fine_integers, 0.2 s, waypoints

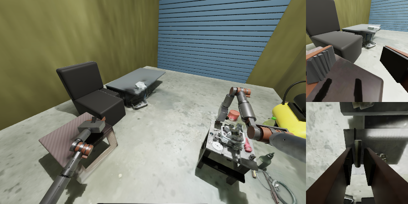R 764 -540 17, -1 -1 -100, -85 52 0, 17. L 752 429 52, 98 1 -22, 1 -100 0, 72. Base. Camera 147 0 638, 82 0 -57, 0 -100 0
76449,-54011,1730,15304,-27317,36,1665,75214,42918,5246,-24457,-14,-19607,7200,0,0,0

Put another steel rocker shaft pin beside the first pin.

76095,-53905,2052,15270,-27252,-82,1539,75208,42925,5249,-24468,-19,-19604,7200,-1,0,6
